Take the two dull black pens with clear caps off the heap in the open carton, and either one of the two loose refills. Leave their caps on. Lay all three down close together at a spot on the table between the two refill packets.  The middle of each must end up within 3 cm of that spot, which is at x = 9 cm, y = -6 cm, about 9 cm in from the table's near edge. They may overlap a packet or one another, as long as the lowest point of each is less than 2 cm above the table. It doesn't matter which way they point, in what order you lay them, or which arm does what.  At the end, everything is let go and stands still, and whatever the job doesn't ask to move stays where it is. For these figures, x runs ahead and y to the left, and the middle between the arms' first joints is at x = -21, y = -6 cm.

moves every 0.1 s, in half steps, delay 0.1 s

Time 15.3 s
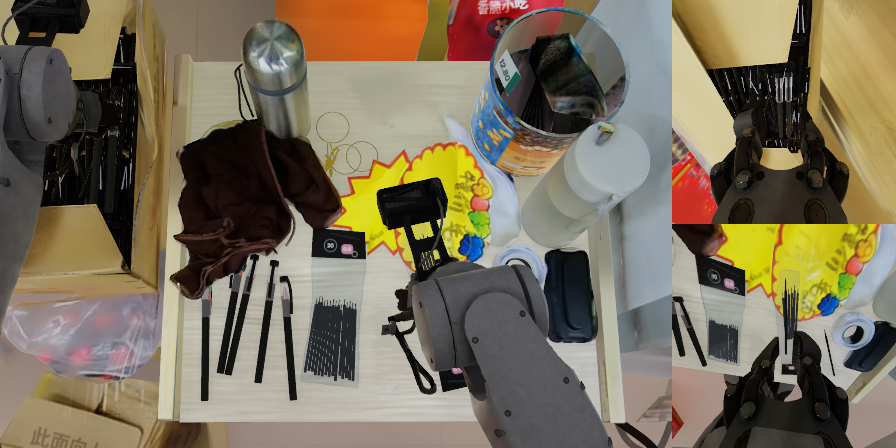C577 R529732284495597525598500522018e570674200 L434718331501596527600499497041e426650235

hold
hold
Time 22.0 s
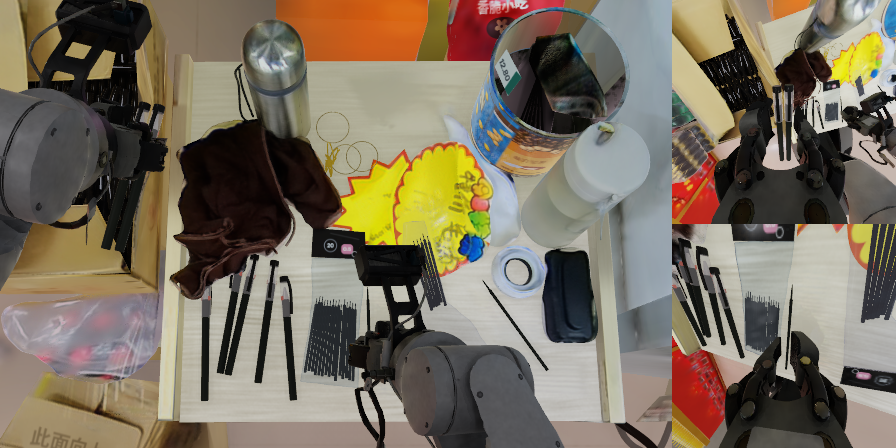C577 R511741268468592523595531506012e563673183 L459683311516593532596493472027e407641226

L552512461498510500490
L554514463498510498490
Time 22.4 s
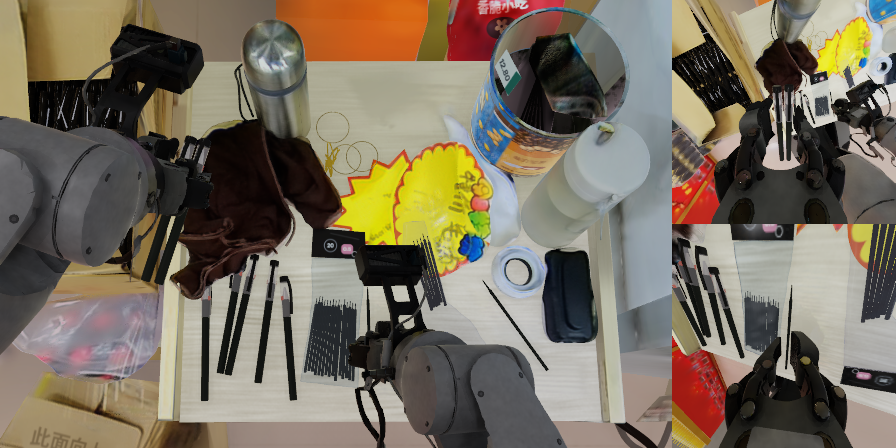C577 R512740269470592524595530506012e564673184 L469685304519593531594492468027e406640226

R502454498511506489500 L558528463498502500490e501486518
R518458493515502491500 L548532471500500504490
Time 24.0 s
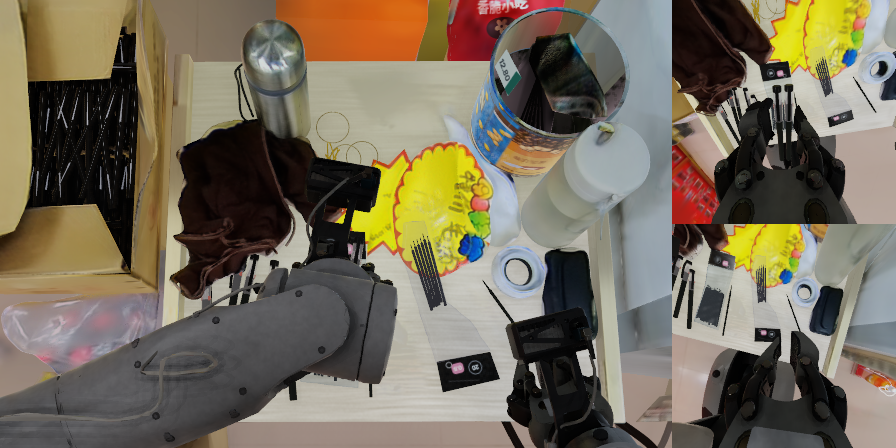C577 R554716263483576562597502524012e600657154 L506717286508594532598498482027e430653233

R527494489 L544552472496496502490
R506500494 L541558478496494502490
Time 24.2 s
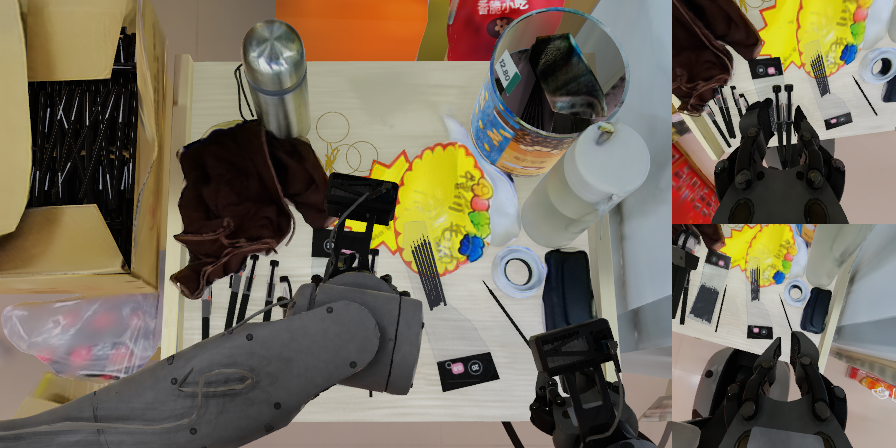C577 R558714262483574565597500525012e603654152 L510722284507595532599499484027e435657230

L535552480496494502490
L527546481494496500490e550530461
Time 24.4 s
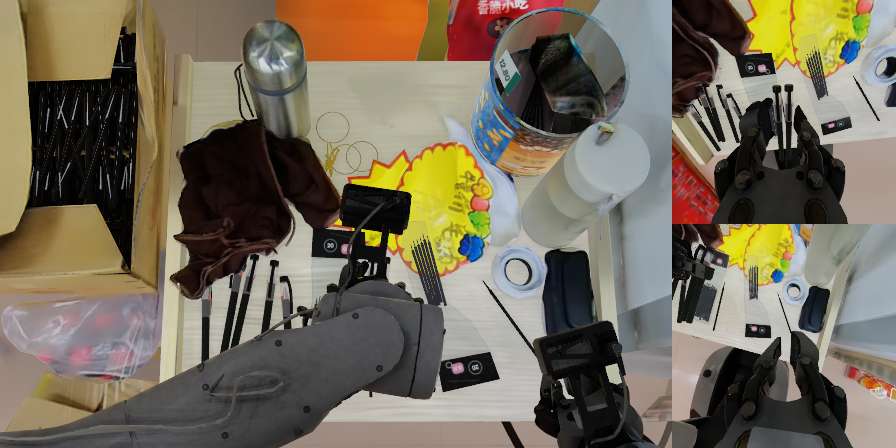C577 R559715261483574565597500526012e604653152 L514728282505595531599499486027e440660228

L519542489494496500490e544528458
L515540485492494500490
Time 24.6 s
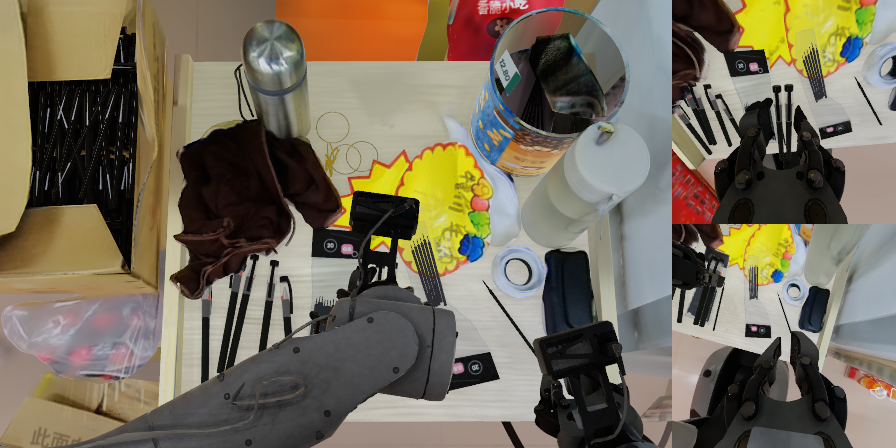C577 R559715261483574565597500526012e604653152 L516732282504595530599500487027e445662225

L513532489496496500490
L512522495
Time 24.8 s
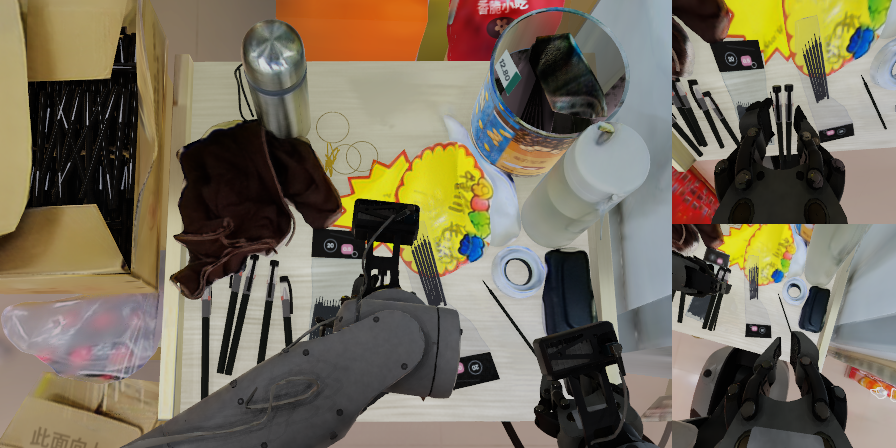C577 R559715261483574565597500526012e604653152 L517736281503596528599500489027e448664222

L508520492498498500490e530514468
L506516496e530514464
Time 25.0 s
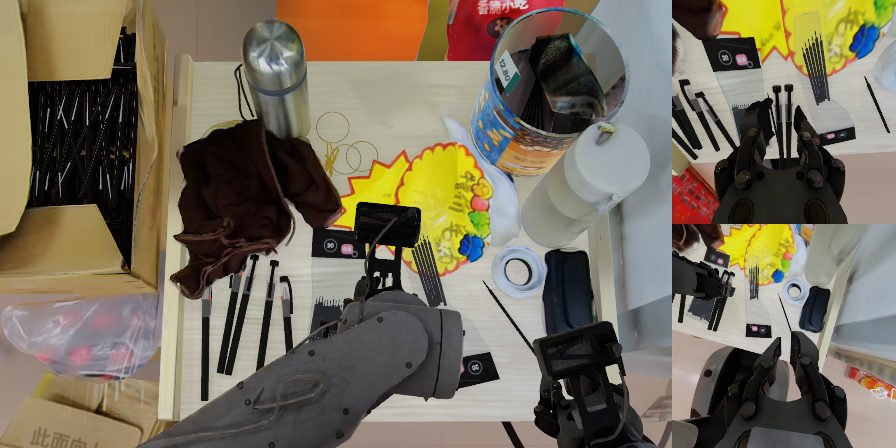C577 R559714261483574565597500526012e604653152 L517738281503596528599500490027e450665221

L509516488
L504514494
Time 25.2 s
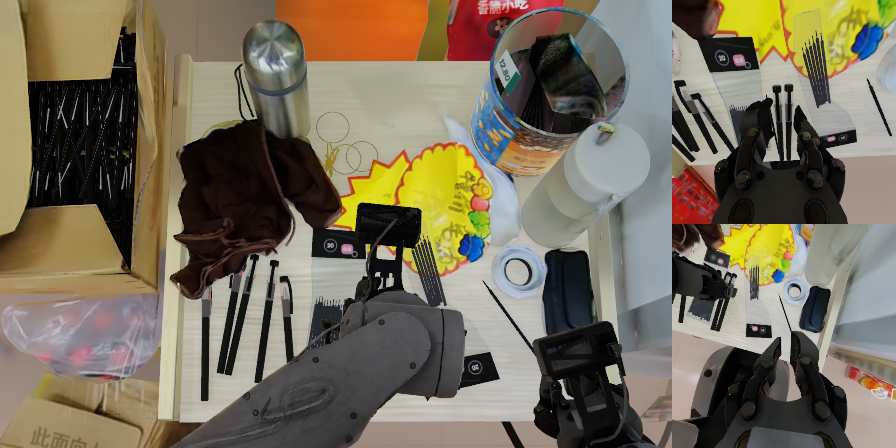C577 R559714261483574565597500526012e604653152 L518739280503596527600500490027e452666218

L506512496498500500490
L506512496e523508475
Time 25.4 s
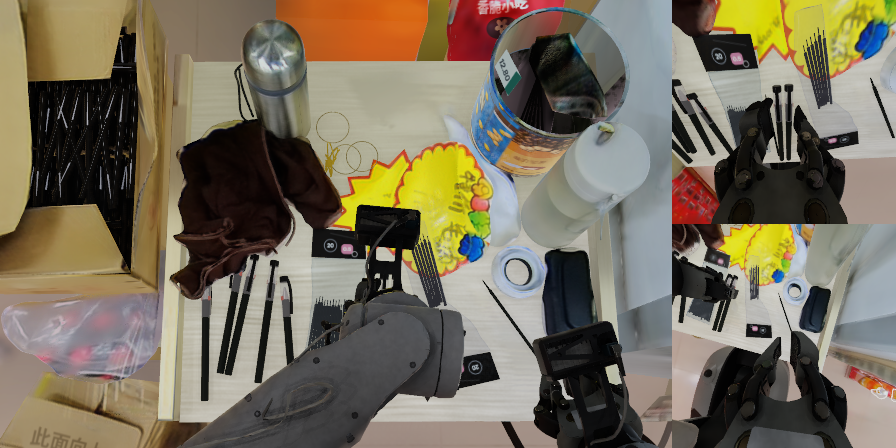C577 R559714261483574565597500526012e604653152 L518741280503596527600500491027e453666217

L506508496e526508471
L507508490
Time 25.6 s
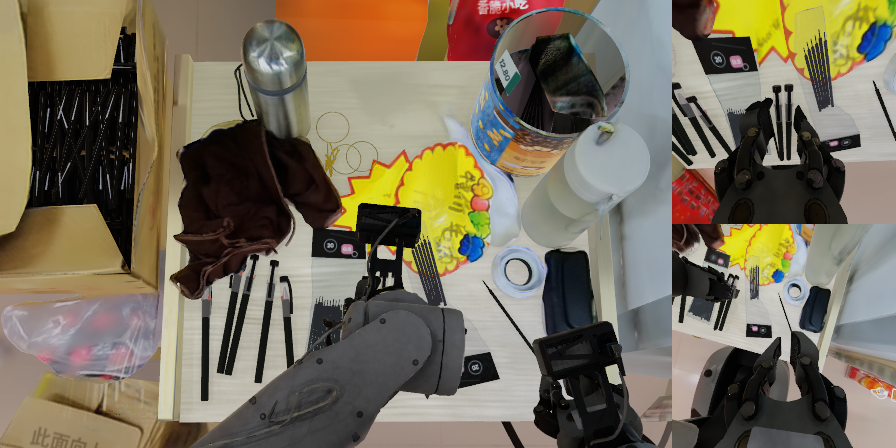C577 R559714261483574565597500526012e604653152 L518741281502596527600500490027e455667215

L504504494
L506500498
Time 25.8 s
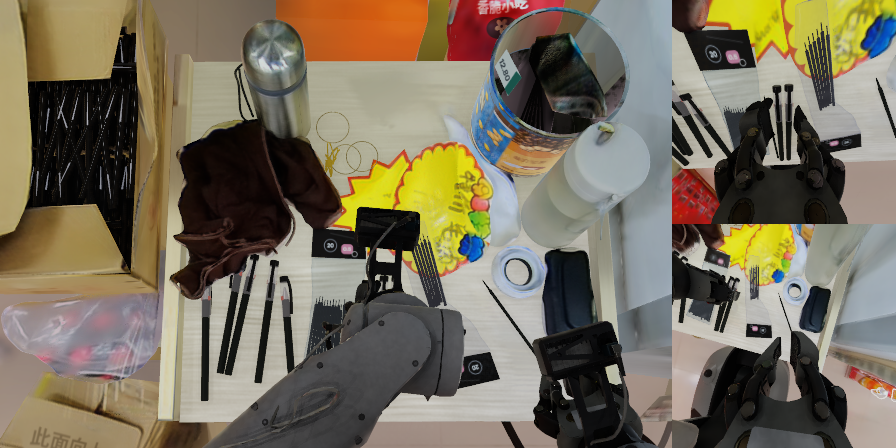C577 R559714261483574565597500526012e604653152 L518742280502596526600500491027e456667214

L506498498
L504498498
L504498498
L504500498
L504500498
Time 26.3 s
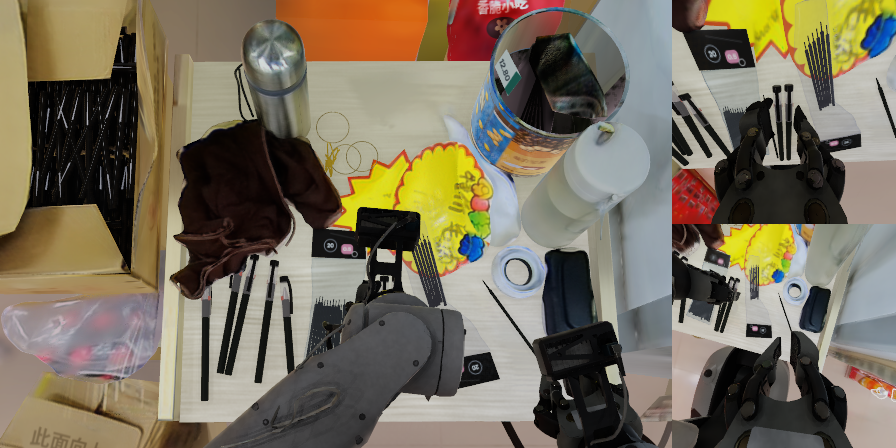C577 R559714261483574565597500526012e604653152 L518742280502596526600500491027e456667214

hold
hold
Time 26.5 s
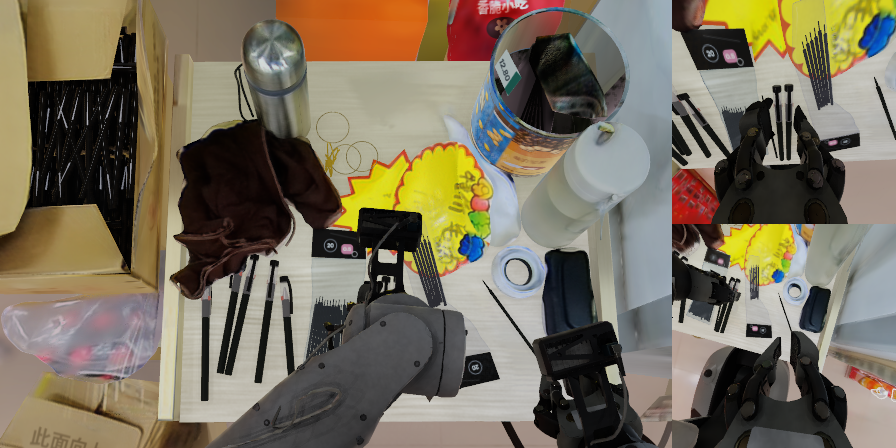C577 R559714261483574565597500526012e604653152 L518742280503596526600500491027e457667214

hold
L500500500500500500514
L500500500500500500507
L500500500500500500505
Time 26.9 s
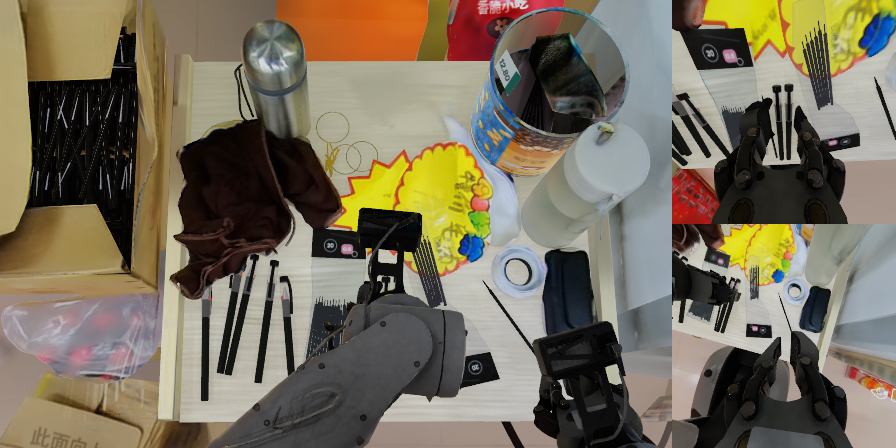C577 R559714261483574565597500526012e604653152 L518742280503596526600500491031e457667214

hold
hold
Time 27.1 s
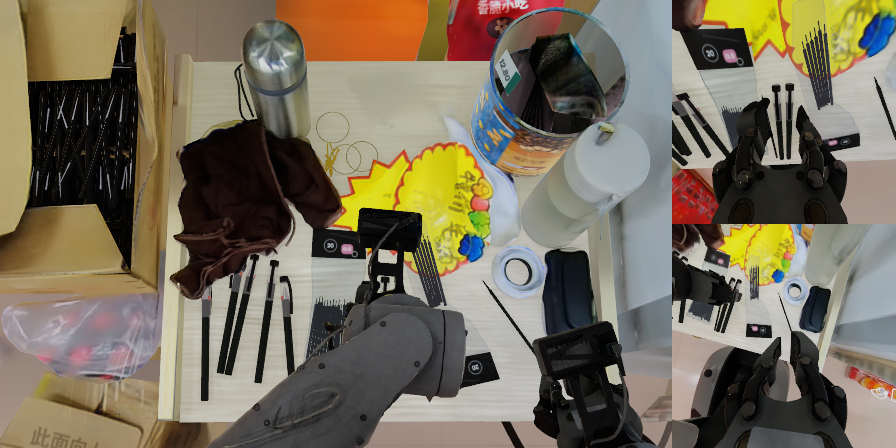C577 R559714261483574565597500526012e604653152 L518742280503596526600500491034e457667214

hold
L500474500504504496500
L498446500510508493500
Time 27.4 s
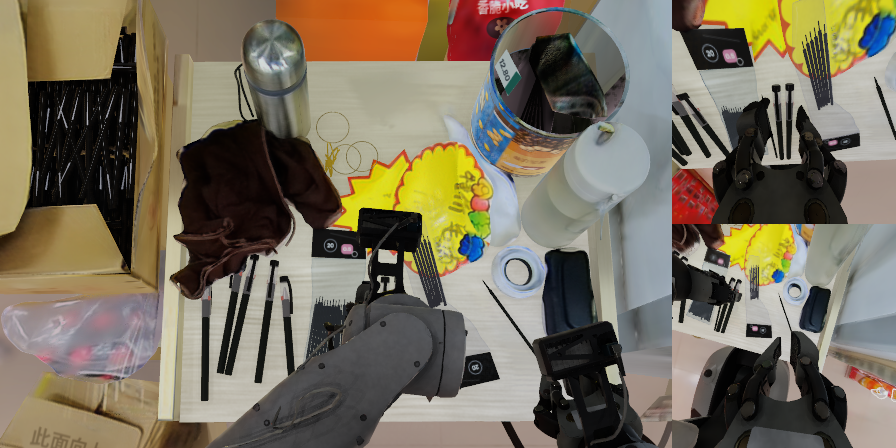C577 R559714261483574565597500526012e604653152 L519741280503596527600499490034e456668213

L475434489514512495500
L453434475516514497500e433506444
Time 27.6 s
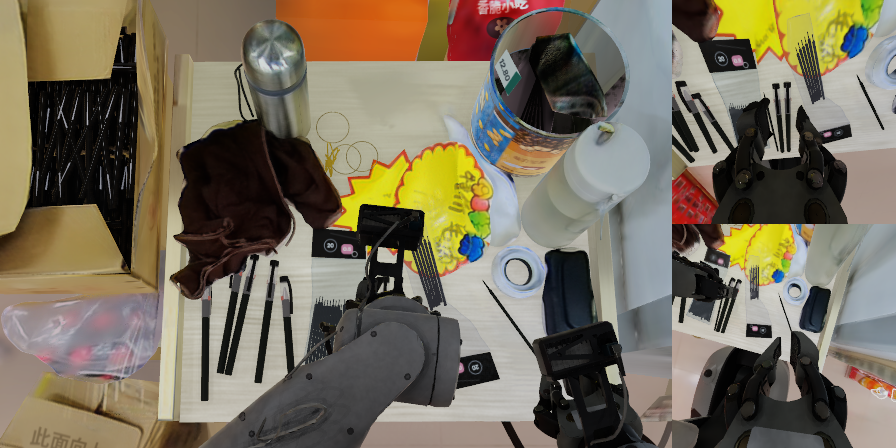C577 R559714261483574565597500526012e604653152 L518735280507595531599497487034e451668211

L444450471514512499500e438504434
L450468471510506499500
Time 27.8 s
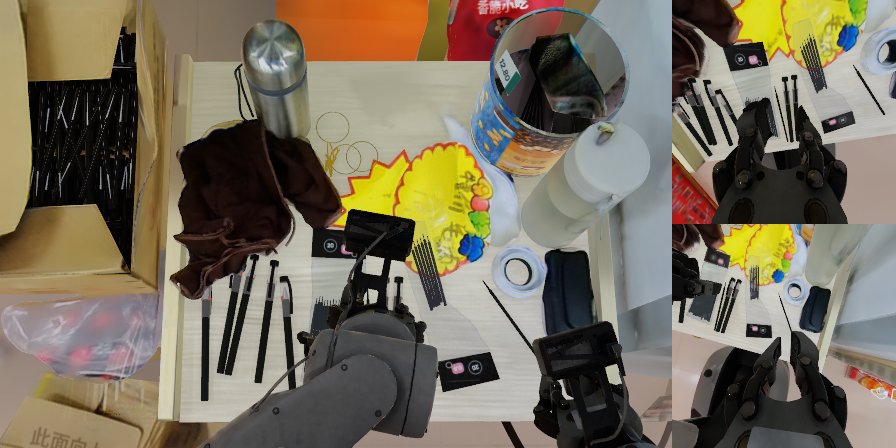C577 R559714261483574565597500526012e604653152 L513728278510593536598497481034e445668207

L457478478508504500500
L467482484506504500500
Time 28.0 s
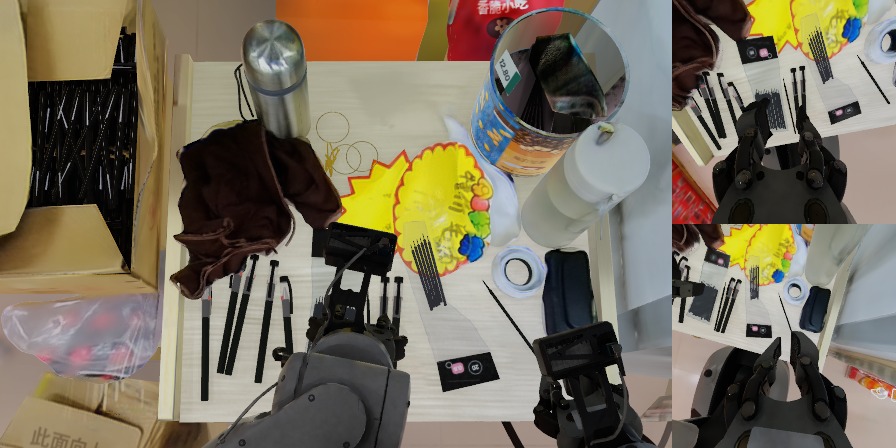C577 R559714261483574565597500526012e604653152 L509725275511591539598497479034e440668202

L480490491e489500473
L482492493502502500500e495500474
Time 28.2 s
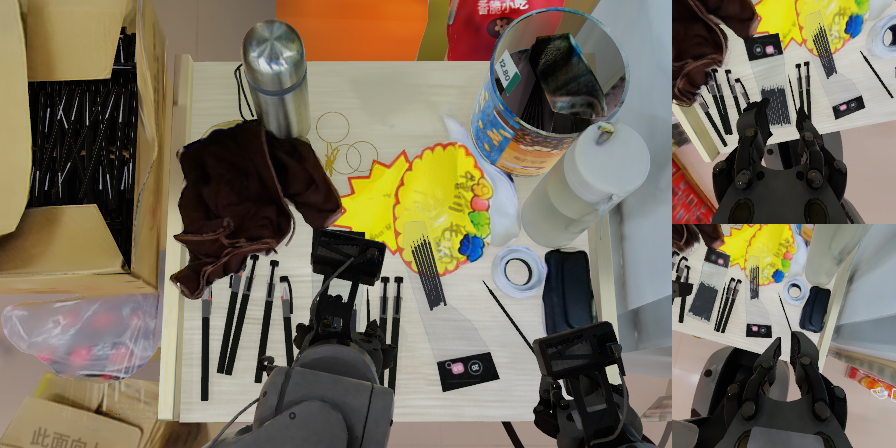C577 R559714261483574565597500526012e604653152 L506724274511591541597498478034e437668200

L485492489502500500500
L480492491504502500500
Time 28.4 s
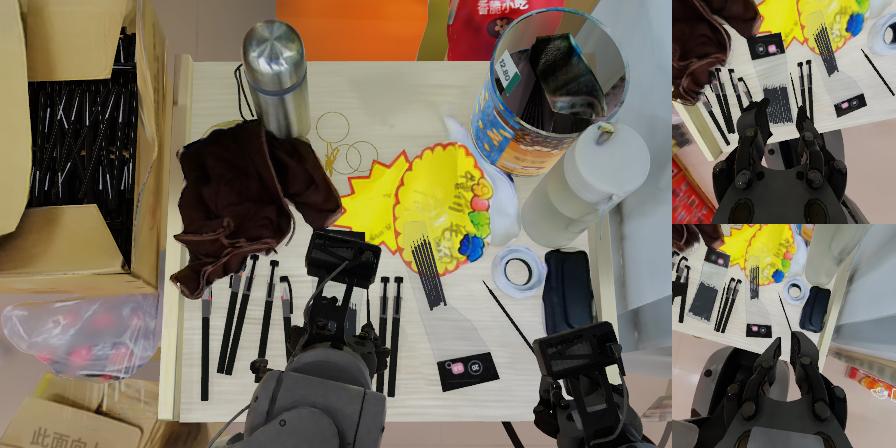C577 R559714261483574565597500526012e604653152 L505723273512590542597498477034e436668197

L484494493
L486494495
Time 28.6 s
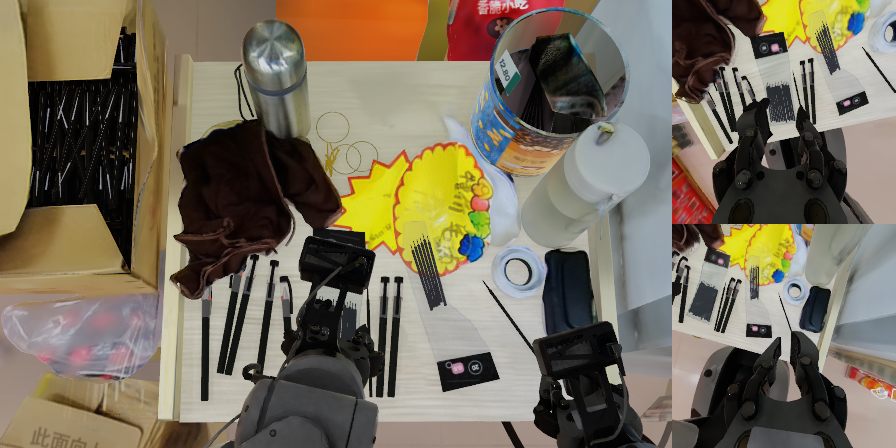C577 R559714261483574565597500526012e604653152 L503722272512590543597498476034e434667196

L488494495502502502500
L486496493
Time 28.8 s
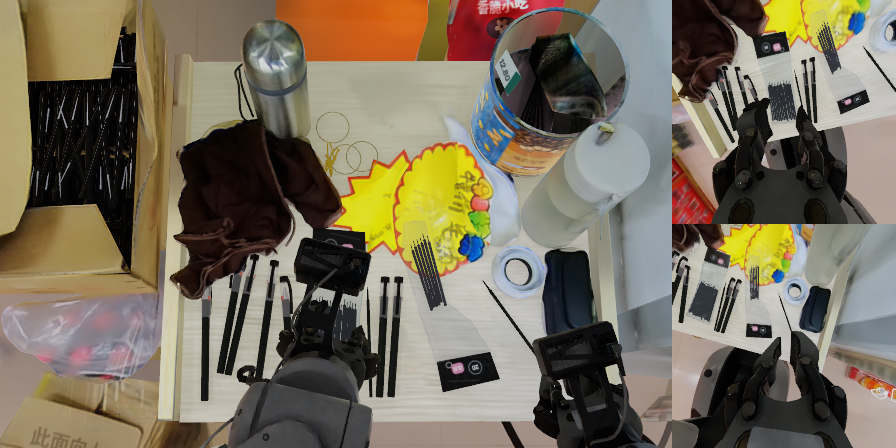C577 R559714261483574565597500526012e604653152 L502721272512589543597498476034e433667195

L486496493e495498480
L490496495502502500500e499500482
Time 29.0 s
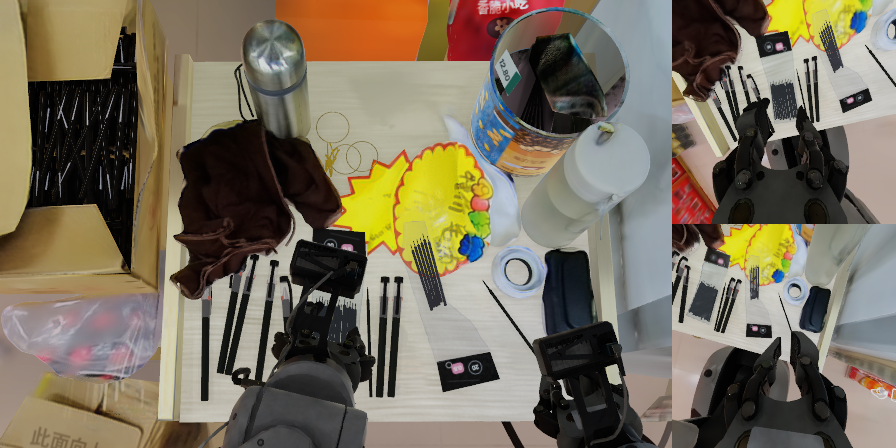C577 R559714261483574565597500526012e604653152 L501720271512589544597499475034e432667194

L496498496
hold
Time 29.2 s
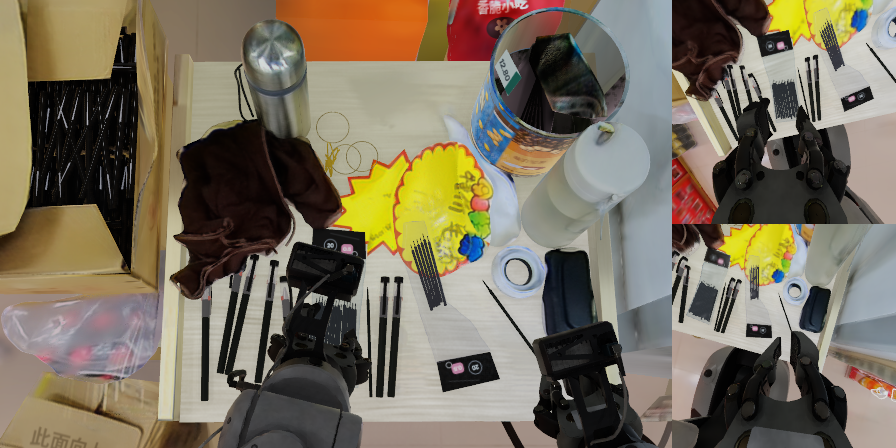C577 R559714261483574565597500526012e604653152 L501720271512589544597499475034e432667192

hold
hold
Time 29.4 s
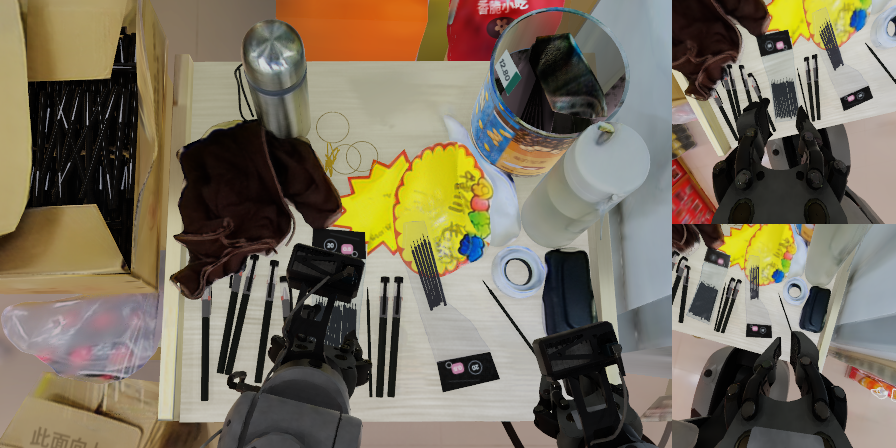C577 R559714261483574565597500526012e604653152 L501720271512589544597499475034e432667192

hold
hold
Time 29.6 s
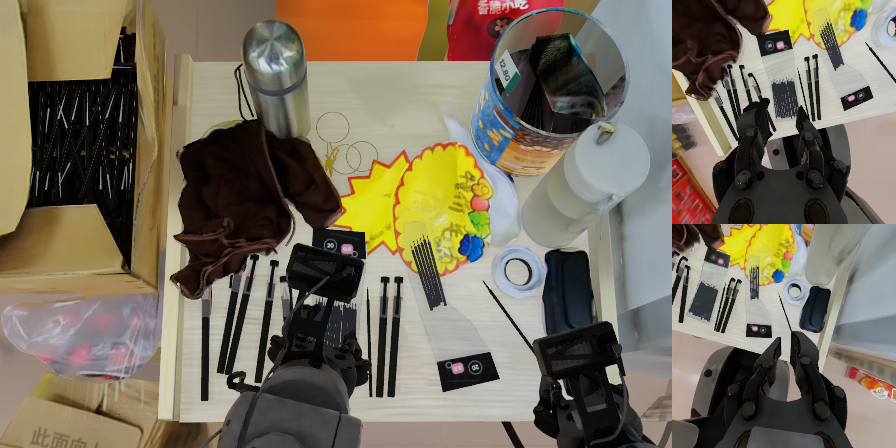C577 R559714261483574565597500526012e604653152 L500720271512589544597499475034e432667192

hold
hold
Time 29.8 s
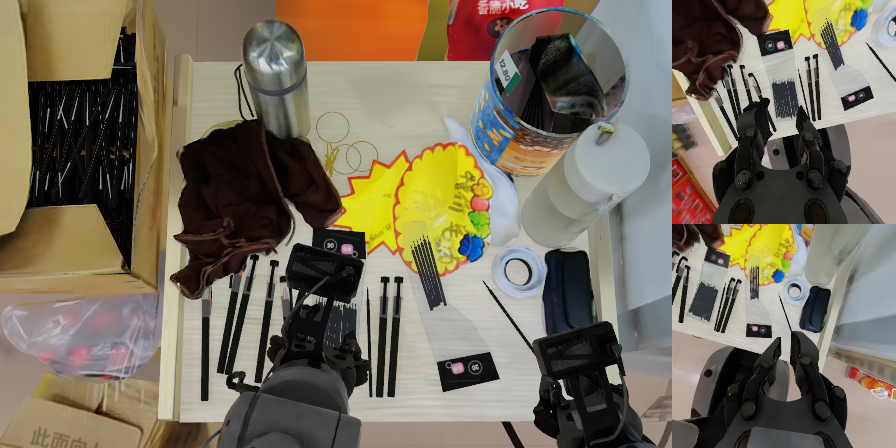C577 R559714261483574565597500526012e604653152 L500720271512589544597499475034e432667192

hold
hold
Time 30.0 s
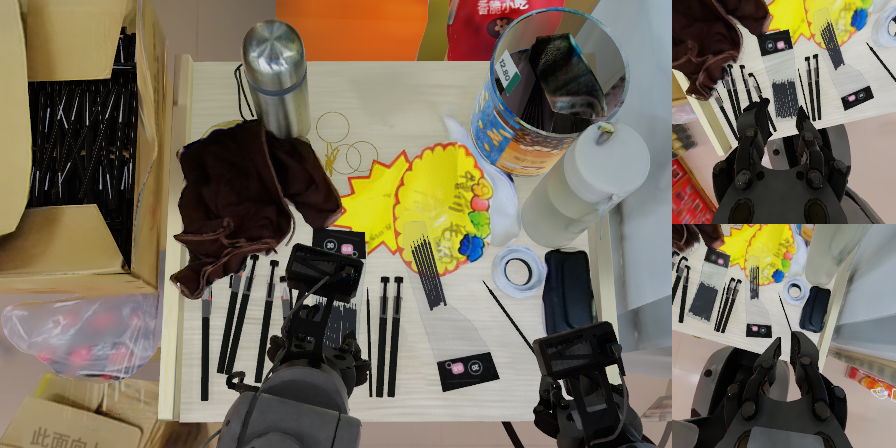C577 R559714261483574565597500526012e604653152 L500720271512589544597499475034e432667192

hold
hold
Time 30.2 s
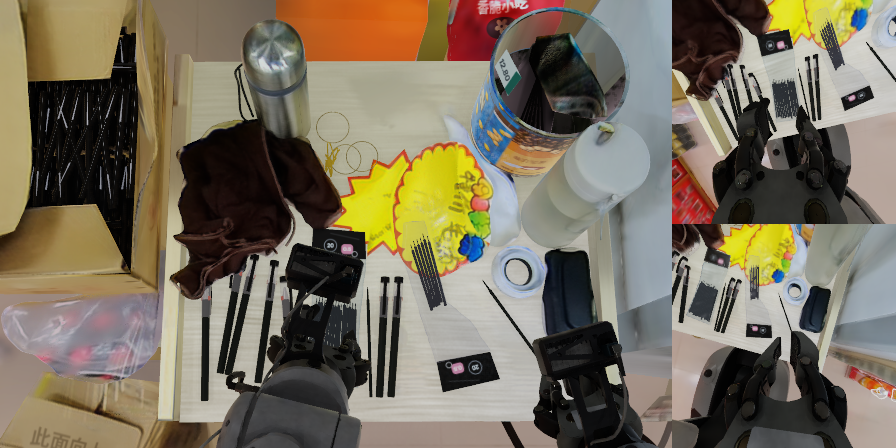C577 R559714261483574565597500526012e604653152 L500720271512589544597499475034e432667192

hold
hold
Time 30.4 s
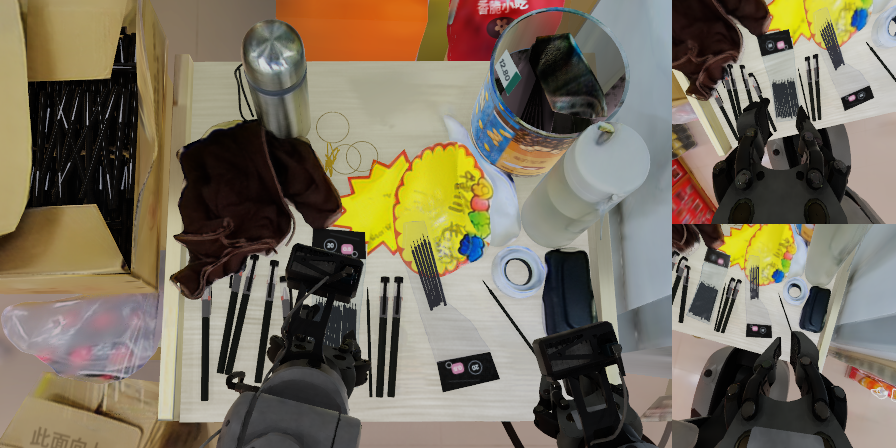C577 R559714261483574565597500526012e604653152 L500720271512589544597499475034e432667192

done
